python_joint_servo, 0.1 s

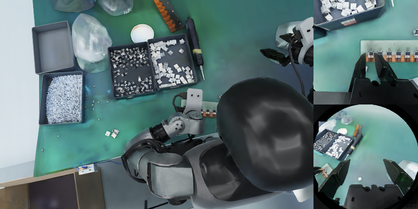R joints -31 -45 -31 -22 -10 78 80, 309 -260 207, 72 37 -59, 41 -91 -6, 82. L joints -36 29 -57 -29 -95 36 87, 196 10 33, 48 -14 -87, -30 -96 -1, 19. Camera 38 160 756, 26 -5 -96, -19 -98 0
right.servo_j([-0.543, -0.779, -0.533, -0.386, -0.168, 1.361, 1.404])
right.gripper.move(0.082)
left.servo_j([-0.635, 0.506, -0.995, -0.507, -1.655, 0.626, 1.517])
left.gripper.move(0.019)

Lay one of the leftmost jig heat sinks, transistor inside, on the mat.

left.servo_j([-0.608, 0.481, -1.013, -0.487, -1.606, 0.600, 1.513])
left.gripper.move(0.018)
